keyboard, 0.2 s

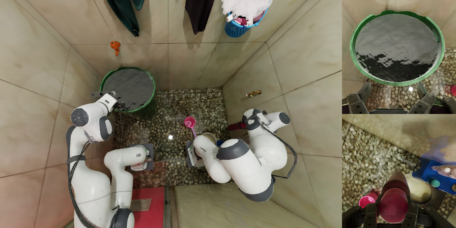R 642 931 150, 4 100 4, 47 1 -88, 47. L -359 732 262, -4 88 48, 100 0 8, 87. Camera 1544, 2 97 25, 100 -2 0

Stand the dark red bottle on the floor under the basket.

R> a16 f25 w45 q2 x40
